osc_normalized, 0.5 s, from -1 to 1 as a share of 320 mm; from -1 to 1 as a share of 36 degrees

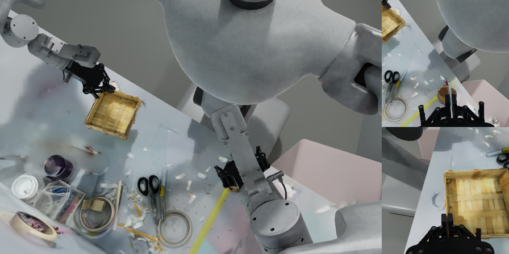R 145 -279 113, -13 70 -70, 98 20 3, 2. L 197 111 335, -45 -37 -81, -80 58 17, 2. Camera 356 102 952, -26 -15 -95, -50 86 0

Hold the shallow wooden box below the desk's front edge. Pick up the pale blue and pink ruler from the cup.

[-0.425, -0.095, -0.131, 0.012, -0.018, -0.254, 1.00, 0.000, 0.000, 0.000, 0.000, 0.000, 0.000, 1.00]
